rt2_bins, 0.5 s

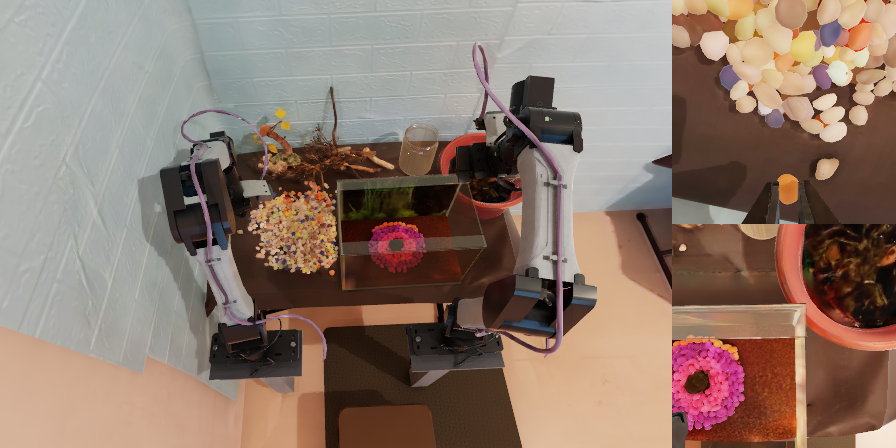R 274 -270 310, 44 1 -90, 2 -100 0, 90. L 357 291 58, -2 0 -100, -94 -33 2, 7. Camera -194 33 917, 50 0 -86, -4 -100 -2

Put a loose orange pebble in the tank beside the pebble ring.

0 128 128 128 128 128 128 0 99 62 202 122 108 113 246
